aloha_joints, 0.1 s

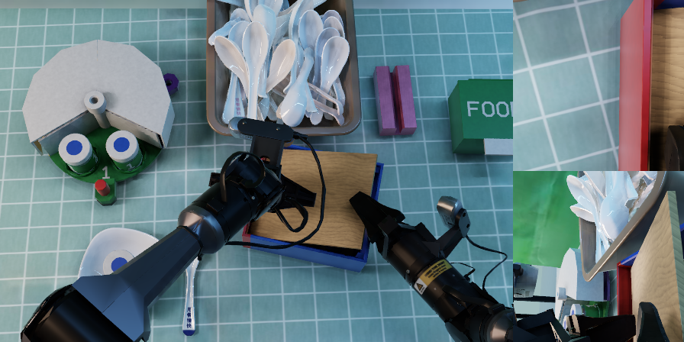R joints 23 97 -18 -14 -59 80, 324 -114 113, 79 55 -28, -8 -36 -93, 31. L joints -41 113 -84 8 47 -32, 361 20 75, 28 -11 -95, -23 -97 5, 0. Camera 53 40 1034, 33 0 -94, -1 -100 0
[-0.719, 1.975, -1.464, 0.145, 0.819, -0.565, 0.00, 0.393, 1.693, -0.319, -0.243, -1.035, 1.388, 0.31]

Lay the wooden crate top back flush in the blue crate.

[-0.717, 1.979, -1.465, 0.142, 0.822, -0.562, 0.00, 0.351, 1.575, -0.225, -0.294, -1.013, 1.409, 0.34]
